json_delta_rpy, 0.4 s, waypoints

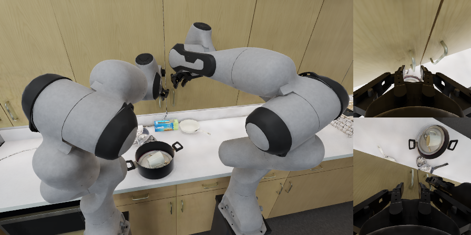R 413 -99 534, 47 15 -87, -34 94 -2, 38. L 455 10 450, 58 -19 -80, -33 -94 -2, 38. Camera -451 86 889, 83 -16 -53, -19 -98 0

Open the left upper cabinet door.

{"right": {"position": {"x": 2.7, "y": 3.9, "z": -1.0}, "rotation": {"roll": 1.0, "pitch": 0.0, "yaw": -0.9}}, "left": {"position": {"x": 7.3, "y": -3.1, "z": -4.1}, "rotation": {"roll": -1.0, "pitch": 0.2, "yaw": 0.4}, "grip": 0.00}}
